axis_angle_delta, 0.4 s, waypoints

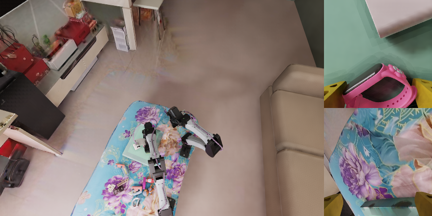R 187 -368 132, 46 -37 -80, -65 48 -59, 74. L 291 -115 49, 19 15 -97, 52 -85 -3, 70. Camera 32 241 1269, 19 -50 -84, -94 -35 0

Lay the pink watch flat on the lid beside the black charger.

right position: 0.0 0.0 0.0; gripper: 7.4
left position: 0.5 -0.2 0.2; rotation: -0.35 -0.83 -0.43 1.3; gripper: 8.7
